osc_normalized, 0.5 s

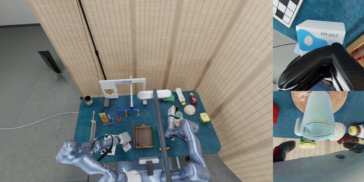R 507 -318 149, 10 -67 -74, 99 16 -1, 88, tips -10 75 135, -22 149 146, -25 79 89, -39 79 74, -58 82 68. L 263 175 113, -36 0 -93, 49 -85 -19, 64, tips 6 85 132, 23 139 146, 24 77 86, 39 75 74, 56 75 66. Camera -57 62 1249, 62 -1 -79, -5 -100 -3

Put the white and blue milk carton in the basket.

[0.000, 0.000, 0.000, 0.000, 0.000, 0.000, -0.83, 0.000, 0.000, 0.000, 0.000, 0.000, 0.000, 0.000, 0.000, 0.000, 0.000, 0.000, 0.000, 0.000, 0.000, 0.000, 0.131, -0.310, 0.141, 0.037, -0.015, -0.412, 0.04, 0.000, 0.000, 0.000, 0.000, 0.000, 0.000, 0.000, 0.000, 0.000, 0.000, 0.000, 0.000, 0.000, 0.000, 0.000]
